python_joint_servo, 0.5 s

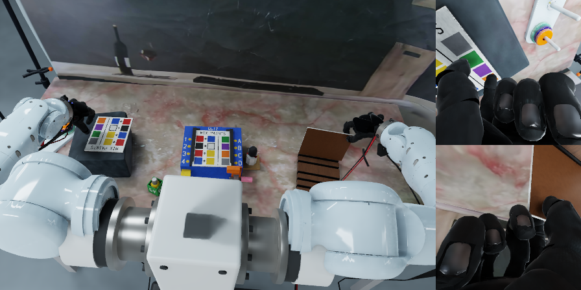R joints -63 -25 53 -65 -32 -23 0, 522 -449 148, 9 48 -87, -99 15 -1, 2, tips -19 -135 200, 2 -147 180, -7 -127 124, 12 -123 117, 18 -112 91. L joints 94 -29 -88 -98 51 -6 -31, 466 433 161, 6 -21 -98, 97 25 0, 33, tips -12 126 211, 6 157 201, 4 121 123, 13 120 110, 28 119 94. Camera -191 -32 915, 64 2 -77, 7 -100 3
right.servo_j([-1.104, -0.438, 0.922, -1.139, -0.560, -0.410, -0.001])
right.gripper.move(0.002)
right.move_thumb(-0.019, -0.135, 0.200)
right.move_index(0.002, -0.147, 0.180)
right.move_middle(-0.007, -0.127, 0.124)
right.move_ring(0.012, -0.123, 0.117)
right.move_little(0.018, -0.112, 0.091)
left.servo_j([1.635, -0.502, -1.544, -1.715, 0.883, -0.102, -0.547])
left.gripper.move(0.033)
left.move_thumb(-0.012, 0.126, 0.211)
left.move_index(0.006, 0.157, 0.201)
left.move_middle(0.004, 0.121, 0.123)
left.move_ring(0.013, 0.120, 0.110)
left.move_little(0.028, 0.119, 0.094)

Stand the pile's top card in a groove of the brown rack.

right.servo_j([-1.102, -0.468, 0.911, -1.097, -0.587, -0.416, -0.029])
right.gripper.move(0.000)
left.gripper.move(0.036)
